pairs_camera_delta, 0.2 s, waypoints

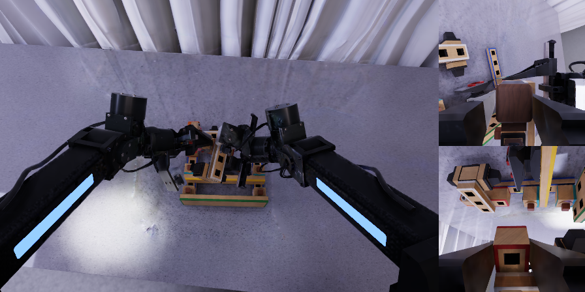R 7 14 614, -75 4 66, -22 92 -32, 31. L -38 -7 577, 80 1 60, 60 -12 -79, 42. Camera 709, -2 -42 -91

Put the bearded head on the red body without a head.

R: position x=-6 y=-2 z=-8 rotation rx=+1.0 ry=-2.4 rz=-0.6 grip=-13 | L: position x=+2 y=+5 z=+2 rotation rx=-1.9 ry=+0.1 rz=+0.7 grip=+16
